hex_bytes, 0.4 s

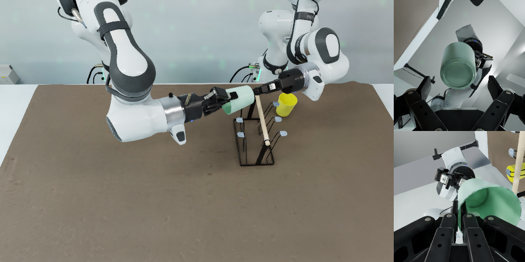R 110 544 523, 90 10 42, -21 95 23, 6. L 181 572 568, -92 -1 -38, 25 -79 -57, 88. Camera 880, 1 81 59, 100 -1 0

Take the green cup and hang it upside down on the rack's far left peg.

800800800800800800FEB8057F98807F380C80200A
